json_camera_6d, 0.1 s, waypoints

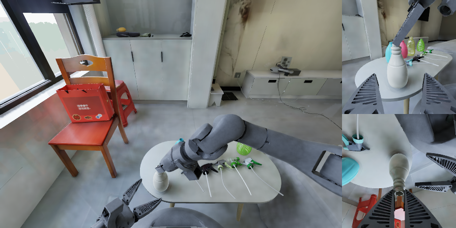R -50 239 629, -46 48 74, -58 47 -67, 24. L -96 345 623, 63 -23 75, 76 38 -53, 119. Base. Camera 734, -1 -81 -59
{"right": {"position": [-0.050, 0.239, 0.629], "rotation": [0.673, 0.737, -0.058, -0.575, 0.473, -0.667], "gripper": 0.024}, "left": {"position": [-0.096, 0.345, 0.623], "rotation": [0.163, -0.897, -0.410, 0.762, 0.379, -0.526], "gripper": 0.119}, "base": [0.000, 0.000, 0.000]}

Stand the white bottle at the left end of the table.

{"right": {"position": [-0.050, 0.239, 0.634], "rotation": [0.673, 0.737, -0.058, -0.575, 0.473, -0.667], "gripper": 0.000}, "left": {"position": [-0.096, 0.344, 0.623], "rotation": [0.163, -0.903, -0.398, 0.763, 0.371, -0.529], "gripper": 0.119}, "base": [0.000, 0.000, -0.001]}
